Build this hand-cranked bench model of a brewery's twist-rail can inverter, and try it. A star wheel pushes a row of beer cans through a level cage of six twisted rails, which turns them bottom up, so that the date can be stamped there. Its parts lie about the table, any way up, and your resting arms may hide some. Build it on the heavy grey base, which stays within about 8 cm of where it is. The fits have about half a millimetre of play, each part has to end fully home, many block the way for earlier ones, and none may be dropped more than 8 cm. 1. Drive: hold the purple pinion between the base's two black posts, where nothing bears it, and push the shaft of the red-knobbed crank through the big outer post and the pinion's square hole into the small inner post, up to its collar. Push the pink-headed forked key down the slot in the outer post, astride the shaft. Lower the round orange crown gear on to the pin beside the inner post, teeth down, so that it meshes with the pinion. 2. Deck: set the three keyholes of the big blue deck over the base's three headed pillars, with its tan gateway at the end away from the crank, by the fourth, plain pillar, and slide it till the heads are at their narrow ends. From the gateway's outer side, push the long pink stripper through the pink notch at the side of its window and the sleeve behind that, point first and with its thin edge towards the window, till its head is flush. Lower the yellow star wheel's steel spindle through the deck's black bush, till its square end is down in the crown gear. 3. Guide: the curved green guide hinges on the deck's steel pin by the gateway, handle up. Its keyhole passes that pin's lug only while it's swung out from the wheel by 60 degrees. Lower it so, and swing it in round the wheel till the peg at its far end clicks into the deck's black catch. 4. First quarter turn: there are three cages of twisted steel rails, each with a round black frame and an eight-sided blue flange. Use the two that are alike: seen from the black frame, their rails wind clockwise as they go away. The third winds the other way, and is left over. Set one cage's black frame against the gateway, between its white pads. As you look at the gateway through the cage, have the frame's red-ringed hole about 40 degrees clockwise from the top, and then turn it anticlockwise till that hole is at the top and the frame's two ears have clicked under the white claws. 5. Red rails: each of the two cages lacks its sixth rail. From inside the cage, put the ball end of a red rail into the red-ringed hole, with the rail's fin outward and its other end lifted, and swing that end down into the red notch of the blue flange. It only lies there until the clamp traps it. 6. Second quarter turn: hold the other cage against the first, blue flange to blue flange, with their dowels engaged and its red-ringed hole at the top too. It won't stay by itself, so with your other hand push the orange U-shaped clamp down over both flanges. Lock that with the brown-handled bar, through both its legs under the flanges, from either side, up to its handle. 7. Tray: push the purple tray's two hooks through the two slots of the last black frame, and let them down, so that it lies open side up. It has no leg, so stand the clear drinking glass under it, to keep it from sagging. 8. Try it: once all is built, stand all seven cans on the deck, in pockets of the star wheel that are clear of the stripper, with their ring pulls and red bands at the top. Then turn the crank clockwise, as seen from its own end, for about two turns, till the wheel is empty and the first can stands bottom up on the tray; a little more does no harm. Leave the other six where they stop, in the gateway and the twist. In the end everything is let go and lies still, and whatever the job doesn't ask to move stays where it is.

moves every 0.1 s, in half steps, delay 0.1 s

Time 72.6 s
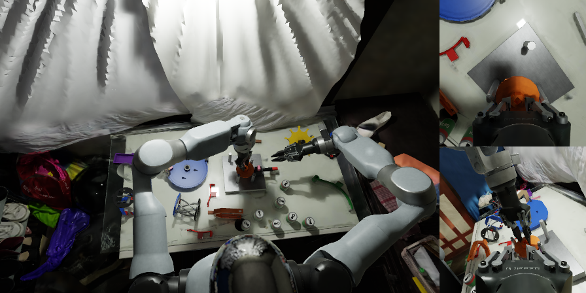C563 R553757362408539491509543590025e637681298 L528787362515598490558500582026e446679323

L500504500
L500508500
L500508500
L500506500
L500506500
L500506500
L500506500
L500506500
L500506500
L500506500
R479504502502500496519 L500506500500500500514
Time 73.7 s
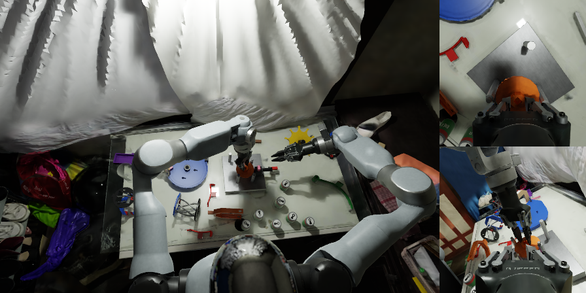C563 R553757362408539491509543590025e637681298 L528787362515598489558500582026e446679323

R456508503505500493519 L499506498500500500508
R439508499506498495514 L494478502500500500506
R438508498507496496500 L491446505
R443508498506496495500 L473434512500488497500
R445508500505498496500 L457444511497478497500
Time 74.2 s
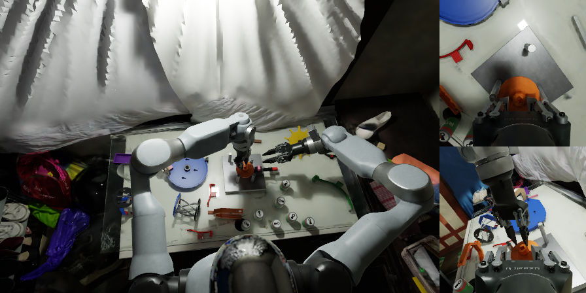C563 R542760363410543493511538592044e635680301 L526782363515598489557500582033e444676323

R460504499503498497500 L460466505497484497500
R463506497503498497500 L461472504497482497495
R459510501506498498500 L449472501495474497495
R462506498506498498500 L451476507496476495500
R459508498505498496500 L453476506496476495500
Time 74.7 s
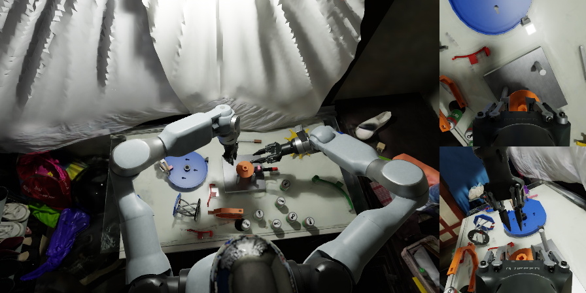C563 R531762364412547494512534593044e632679304 L512773365520597489537502593029e430672318

R456512501505498496500 L447474503496474495500e452474475
R461508497 L452476509497478497500e462470477
R462512498503498497500 L448480507496476498500
R456514501505498496500 L440484503495470497500
R461510497 L447486508497478497500
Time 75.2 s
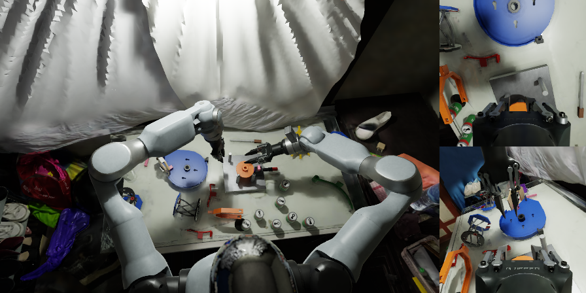C563 R521765365413550496512529595044e628679308 L499768366525596490514506599029e419668312

R462512495503498497500e489508512 L451488504497478497500e468478475
R457518499506500495500e486510514 L443488504495472497500e466472469
R462510495 L445492510497478500500
R462510495503498497500 L448496507496476498500
R457518502505498496500 L440498503495470497500
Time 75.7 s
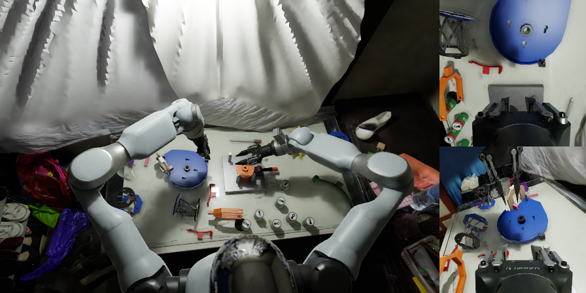C563 R514768365415552497513526596044e625680311 L487766367529595492497509600029e410665306

R462512495 L447498508497476497500e477478472
R463514497503498497500 L453498506496478495500e485470476
R459518504505500496500 L438496508496472498500
R462514495 L445500507497476500500
R463514497503498497500 L450498506497478497500
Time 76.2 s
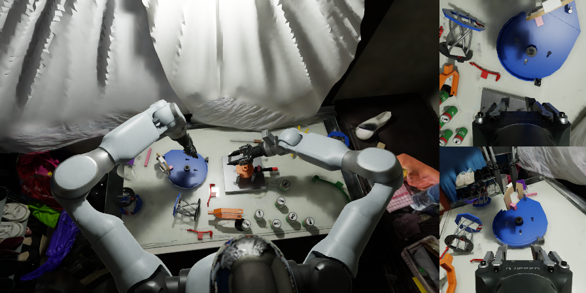C563 R504772365416555499513522597044e619681316 L473766369533594496473513595029e403662299

R459520501505500496500 L441496505495472494500e485476473
R463514497 L447498508496476498500e496466480
R465516496503498497500 L444498511497478500500
R459520501506498495500 L441498508495472497500
R465514498505498496500 L442500509496476498500e495478481
